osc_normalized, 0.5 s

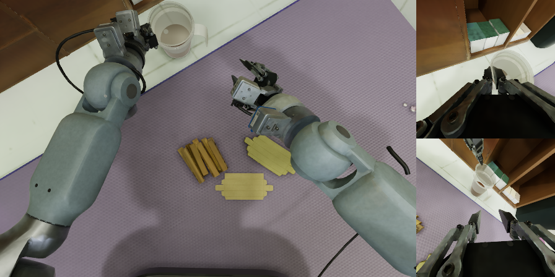R 555 -60 222, 67 39 -64, 74 -39 55, 42. L 692 167 157, 73 -7 -68, 8 -98 19, 6. Camera 346 11 879, 7 0 -100, 0 -100 0

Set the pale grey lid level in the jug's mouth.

[0.000, 0.000, 0.000, 0.000, 0.000, 0.000, 0.16, 0.011, 0.001, -0.014, 0.000, 0.000, 0.000, 1.00]
